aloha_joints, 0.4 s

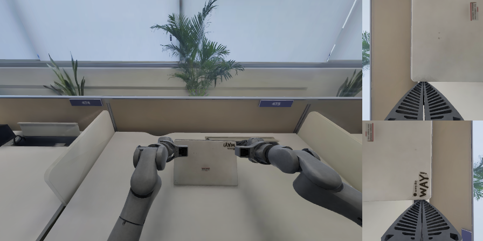R joints -54 -59 -17 -129 -36 -38 38, 614 -266 166, 82 9 -57, 57 -1 82, 0. L joints 53 -1 21 -120 96 14 -63, 619 75 163, 81 -11 -58, -58 1 -81, 0. Base. Camera 48 24 670, 85 1 -53, 1 -100 0
[0.918, -0.010, 0.365, -2.091, 1.673, 0.251, -1.101, 0.00, -0.940, -1.034, -0.304, -2.259, -0.630, -0.662, 0.656, 0.00, 0.000, 0.000, 0.000]

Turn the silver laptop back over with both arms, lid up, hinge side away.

[0.861, -0.014, 0.340, -1.945, 1.624, 0.237, -1.009, 0.00, -0.836, -0.964, -0.405, -2.108, -0.652, -0.594, 0.620, 0.00, 0.000, 0.000, 0.000]
